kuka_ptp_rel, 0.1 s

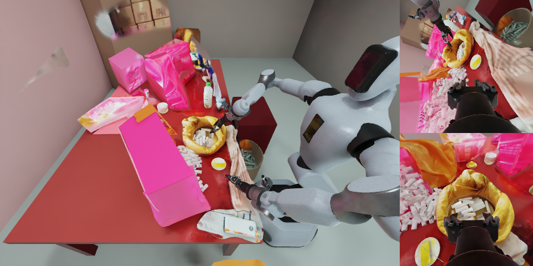R joints 10 31 -53 109 129 -10 70, 558 -300 148, 54 -23 -81, -38 -92 0, 89. L joints -56 -48 137 -109 -21 -13 -27, 489 89 141, 46 -71 -53, -59 20 -78, 29. Camera 650 560 948, 0 -72 -70, -100 0 0

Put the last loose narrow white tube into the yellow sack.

R: PTP_REL {A1 0.60, A2 -0.47, A3 0.39, A4 1.65, A5 0.31, A6 0.43, A7 1.49}
R: GRIP(89.8)
L: GRIP(30.3)
